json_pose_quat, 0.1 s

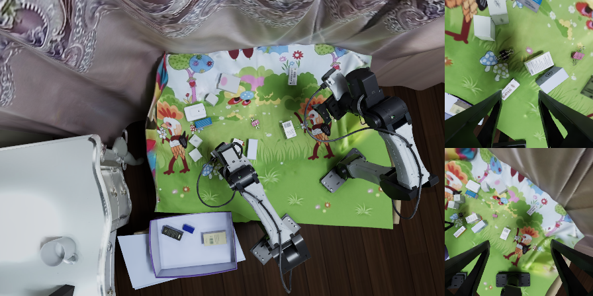R 276 -239 327, 50 -1 -86, -1 -100 0, 98. L 331 110 127, 21 -7 -98, -5 -100 6, 59. Camera 335 159 1288, 6 -6 -100, -70 -71 0
{"right": {"position": [0.276, -0.239, 0.327], "rotation": [0.003, 0.965, -0.007, 0.260], "gripper": 0.098}, "left": {"position": [0.331, 0.110, 0.127], "rotation": [0.032, 0.994, -0.021, 0.105], "gripper": 0.059}}

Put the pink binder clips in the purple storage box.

{"left": {"position": [0.343, 0.073, 0.128], "rotation": [0.022, 0.994, -0.032, 0.104], "gripper": 0.060}}
